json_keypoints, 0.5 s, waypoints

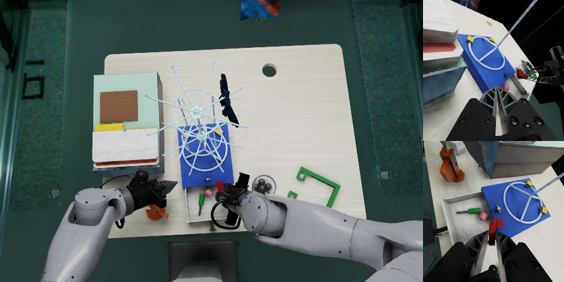R 259 -81 84, 36 35 -86, 91 -33 25, 11. L 282 62 83, 31 -75 -59, -51 -65 56, 0. Camera 149 -38 1163, 23 -1 -97, -5 -100 0
{"right": {"points": [215.4, -122.6, 188.0, 245.0, -75.9, 80.4, 273.2, -86.2, 88.1]}, "left": {"points": [244.6, 151.6, 153.1, 277.3, 55.5, 88.4, 287.4, 68.5, 77.2]}}

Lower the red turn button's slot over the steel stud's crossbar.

{"right": {"points": [215.9, -128.6, 181.2, 269.8, -83.9, 83.3, 286.9, -87.9, 92.9]}, "left": {"points": [244.6, 151.6, 153.0, 277.2, 55.4, 88.3, 287.4, 68.5, 77.1]}}
